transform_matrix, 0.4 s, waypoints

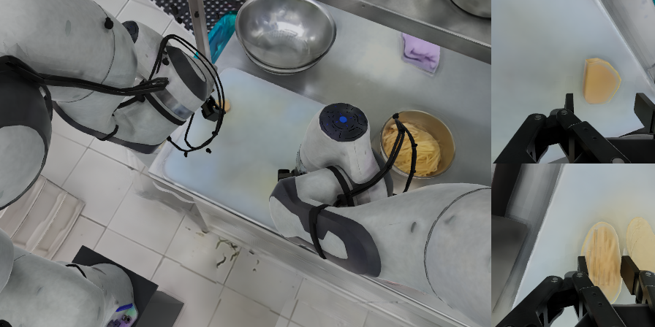R 404 -1 54, 0 0 -100, -40 92 0, 38. L 505 279 71, 32 -25 -91, 63 78 1, 64. Camera 127 11 876, 31 15 -94, 44 -90 0
right matrix: -0.917 -0.399 0.000 0.404 -0.399 0.917 0.004 -0.001 -0.002 0.004 -1.000 0.054; gripper: 0.038
left matrix: -0.712 0.626 0.319 0.505 0.574 0.780 -0.250 0.279 -0.405 0.005 -0.914 0.071; gripper: 0.064

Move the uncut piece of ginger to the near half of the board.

right matrix: -0.914 -0.406 0.006 0.403 -0.406 0.914 -0.001 -0.004 -0.005 -0.003 -1.000 0.048; gripper: 0.039
left matrix: -0.716 0.624 0.314 0.510 0.573 0.782 -0.247 0.277 -0.400 0.003 -0.917 0.049; gripper: 0.063
